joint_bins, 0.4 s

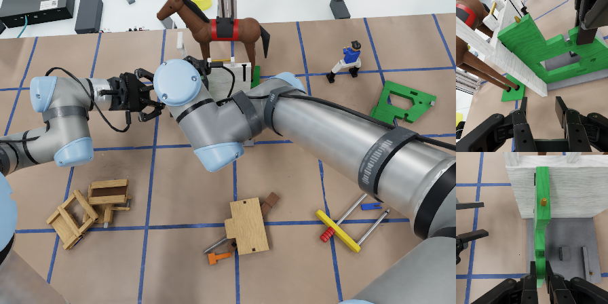R joints 122 -59 91 -140 -101 30, 580 80 120, 35 1 -94, 1 -100 0, 13. L joints -78 -118 -113 -20 39 106, 653 173 113, 36 -71 -60, -86 -1 -51, 39. Camera 175 -20 791, 40 4 -91, -2 -100 -5

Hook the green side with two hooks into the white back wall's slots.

128 128 128 128 128 128 127 128 128 128 128 128 128 115
